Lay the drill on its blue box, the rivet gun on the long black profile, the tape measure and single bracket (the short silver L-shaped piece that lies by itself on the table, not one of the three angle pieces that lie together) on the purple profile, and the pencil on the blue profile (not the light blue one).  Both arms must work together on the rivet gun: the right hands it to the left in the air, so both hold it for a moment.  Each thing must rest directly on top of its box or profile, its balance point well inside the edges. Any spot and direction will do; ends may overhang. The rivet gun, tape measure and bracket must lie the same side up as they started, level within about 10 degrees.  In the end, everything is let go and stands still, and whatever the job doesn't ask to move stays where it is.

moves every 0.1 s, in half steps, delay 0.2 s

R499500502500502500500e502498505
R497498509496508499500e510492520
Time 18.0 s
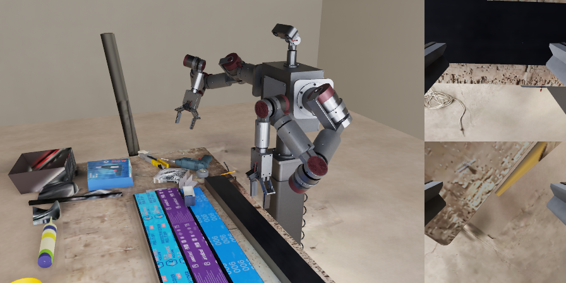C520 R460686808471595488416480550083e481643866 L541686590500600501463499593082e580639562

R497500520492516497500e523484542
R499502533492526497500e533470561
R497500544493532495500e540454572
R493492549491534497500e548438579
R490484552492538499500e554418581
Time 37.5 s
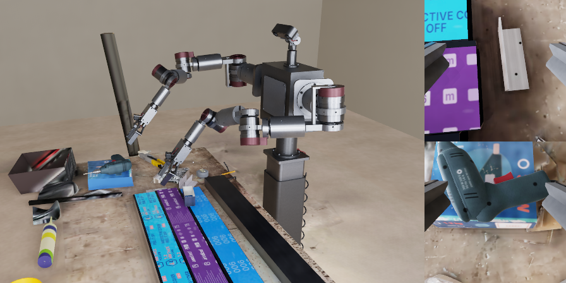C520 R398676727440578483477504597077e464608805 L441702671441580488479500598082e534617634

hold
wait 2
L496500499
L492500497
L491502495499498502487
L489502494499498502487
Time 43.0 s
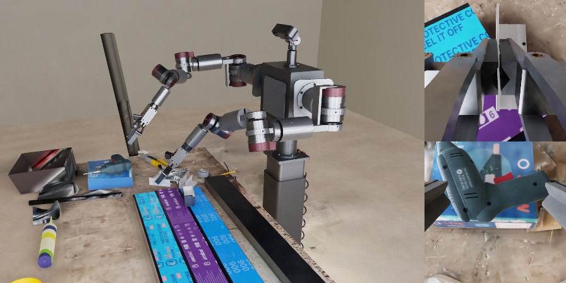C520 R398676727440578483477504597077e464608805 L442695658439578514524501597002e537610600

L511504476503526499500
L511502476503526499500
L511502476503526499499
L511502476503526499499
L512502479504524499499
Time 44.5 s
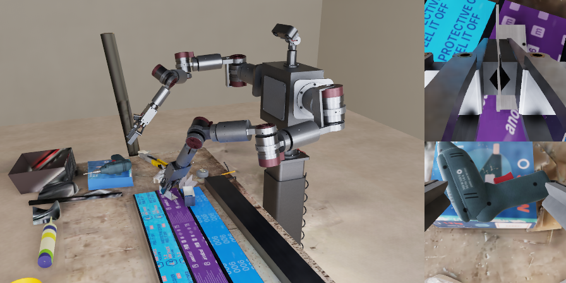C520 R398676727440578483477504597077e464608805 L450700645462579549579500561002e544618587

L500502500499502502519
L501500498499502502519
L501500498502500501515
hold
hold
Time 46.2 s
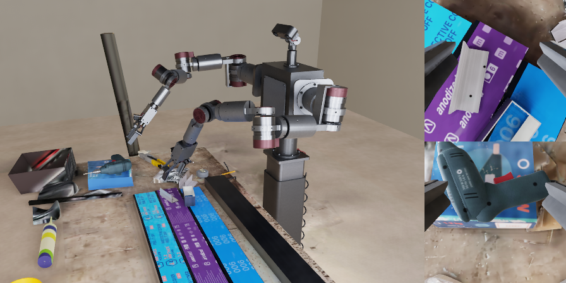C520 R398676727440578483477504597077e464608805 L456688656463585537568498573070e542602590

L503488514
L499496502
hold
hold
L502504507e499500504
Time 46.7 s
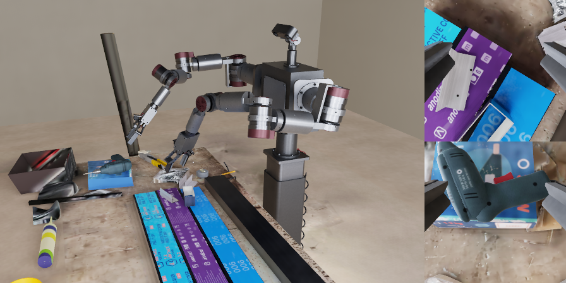C520 R398676727440578483477504597077e464608805 L458683662464588531565500576074e539596596

L508516524498498499500e491506518
L516532550494498498500e484512539
L524546575492500497500e477518558
L535556598492500497500e476524572
L545560618494502500500e477530583
L556560633e481532589
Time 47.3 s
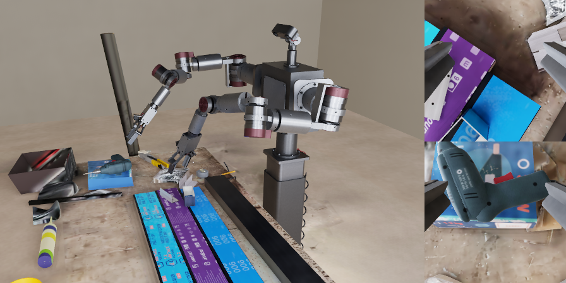C520 R398676727440578483477504597077e464608805 L461690673465590526562502578074e536599604

L567556639e487534589
L575548640501506503500e494534587
L578540632506506502500e499530578
L573530611506506502500e502526565
L562522588506506502500e505520551
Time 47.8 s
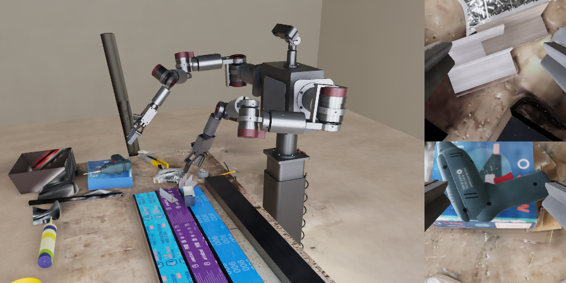C520 R398676727440578483477504597077e464608805 L474702703464590525562503579074e533606624

L539512552504506499500e504512529
L516506521e502506511
L503502503
hold
hold
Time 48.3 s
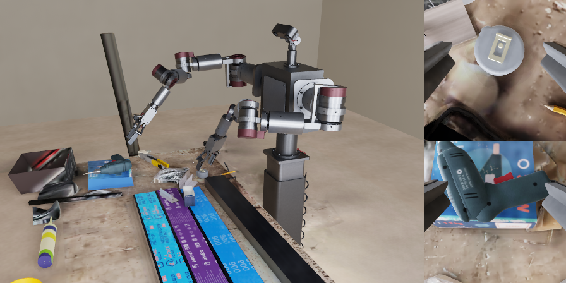C520 R398676727440578483477504597077e464608805 L488707722465588531565500576074e533610635

hold
L499504502
L499506502
L499512504
L496518505497500501500
L495520507
L497522508
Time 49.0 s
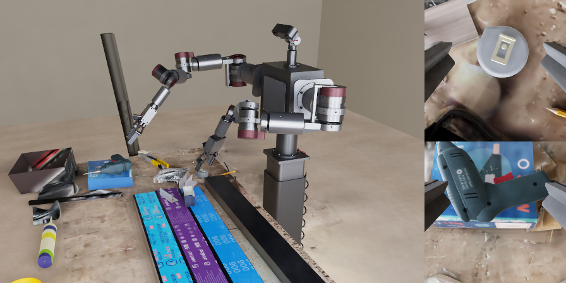C520 R398676727440578483477504597077e464608805 L487708722465588531564499576074e534611635

L498522506
L499520504
L501516503
L502514501
L500510500
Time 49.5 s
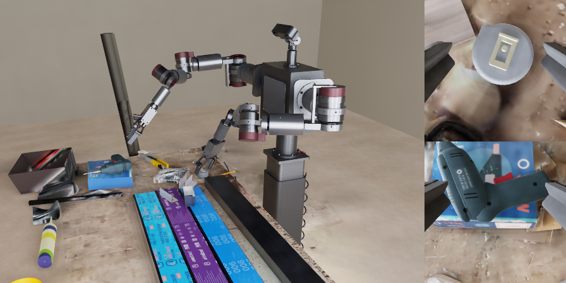C520 R398676727440578483477504597077e464608805 L486714723464588530565501576074e534614639

L500506500
L500502500500500500460
L500502500500500500460
L500500500500500500460
L500500500500500500460
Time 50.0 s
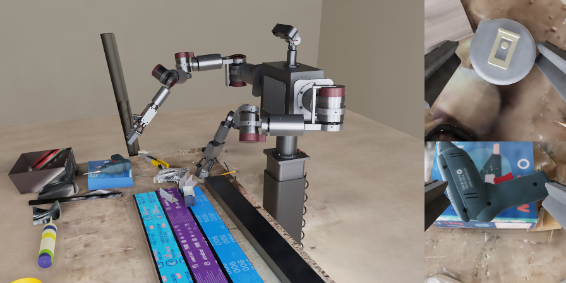C520 R398676727440578483477504597077e464608805 L486716723464588530565501576058e534615639

L500500500500500500460
L500500500500500500460
L501494498
L499484496500498500490
L496468482500488500490
L492456469500482500490
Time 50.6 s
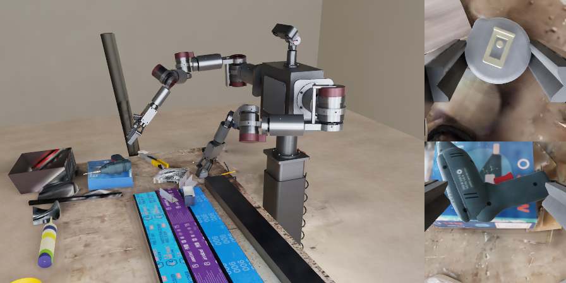C520 R398676727440578483477504597077e464608805 L486716723464588530565501576051e534615639

L488448451499474502490
L484444437499466502490
L482442432499466502490e496472469
L485440431499464502490e497472471
L486446433499466502490
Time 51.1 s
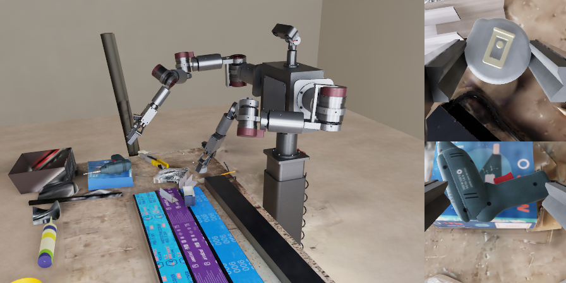C520 R398676727440578483477504597077e464608805 L485704712459589521545500589051e533608634

L486450440499468502490
L488462455500476500490
L492474474500486500490
L496488488500494500490
L499496497
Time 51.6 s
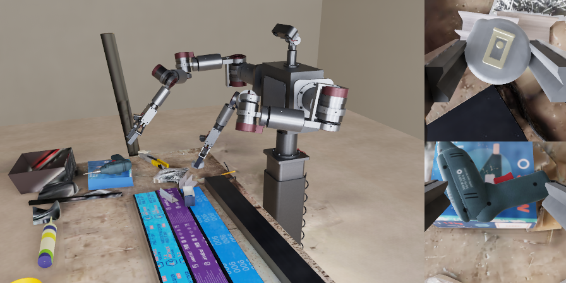C520 R398676727440578483477504597077e464608805 L482692698454588508519501598051e533601629

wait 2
L491498497499498502490e500498500
L471492487501496509490e499492496
L446486479501496515490e500482487
L421478465501496522490e502474484
L407472456501496526490e504468478
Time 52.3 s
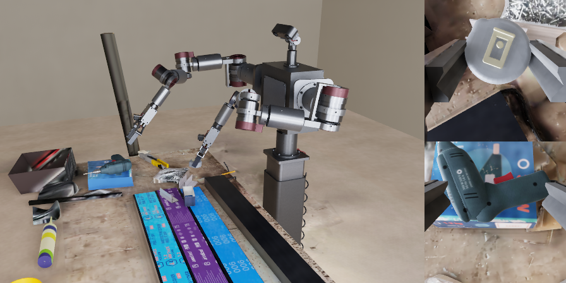C520 R398676727440578483477504597077e464608805 L478690695451587507516501599051e533599628

L398466442501498528490e506462472
L396466429501500526490e507456469
L403466416500500523490e510454465
L416470404497502520490e513454464
L432482393497504514490e514454460
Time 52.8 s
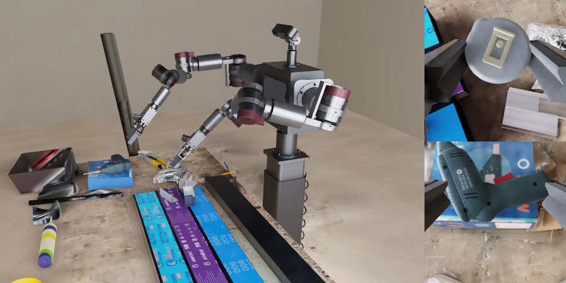C520 R398676727440578483477504597077e464608805 L453684681432573507513502599051e535590621

L453498381496502505490e517456459
L476508370497500497490e519458458
L501520362497498490490e522458457
L524530356497496484490e523462455
L546536359499492480490e524466458
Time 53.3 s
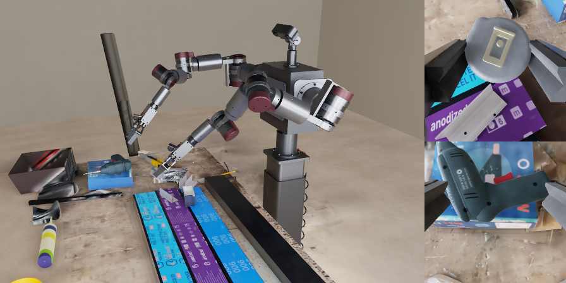C520 R398676727440578483477504597077e464608805 L441684652429570507514504599051e538579611

L561538367500490477490e523470459
L571538379501490475490e522474463
L571534396502486477490e520480469
L567528420503488480490e518484474
L553520442503490486490e514490479
